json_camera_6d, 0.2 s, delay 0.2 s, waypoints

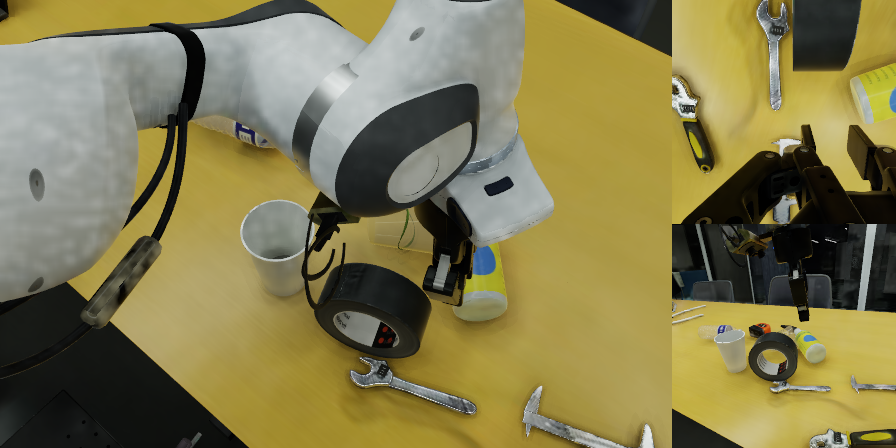R 119 57 707, 11 61 78, 34 -76 55, 32. Camera 796, 0 -56 -83
{"arm": {"position": [0.119, 0.057, 0.707], "rotation": [-0.932, -0.207, 0.297, 0.344, -0.764, 0.546], "gripper": 0.032}}

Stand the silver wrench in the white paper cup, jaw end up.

{"arm": {"position": [0.115, 0.113, 0.745], "rotation": [-0.936, -0.222, 0.275, 0.339, -0.780, 0.525], "gripper": 0.032}}
